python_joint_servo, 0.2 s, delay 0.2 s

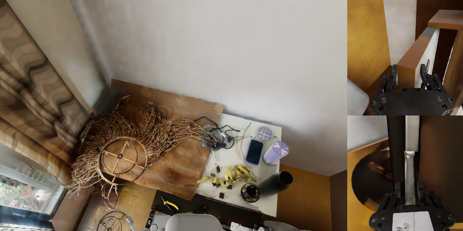R joints 34 82 -114 -106 21 13 0, 83 -339 -118, 6 20 -98, 96 -28 0, 29. L joints 37 11 10 -69 -89 4 -35, 215 182 -146, 87 -26 -41, 40 -12 91, 39. Camera 53 44 1311, 49 1 -87, 0 -100 -1
right.servo_j([0.594, 1.423, -1.994, -1.855, 0.368, 0.235, 0.009])
right.gripper.move(0.029)
left.servo_j([0.643, 0.197, 0.179, -1.212, -1.554, 0.069, -0.611])
left.gripper.move(0.039)

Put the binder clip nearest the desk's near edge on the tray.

right.servo_j([0.604, 1.460, -1.989, -1.895, 0.355, 0.246, 0.023])
right.gripper.move(0.032)
left.gripper.move(0.000)
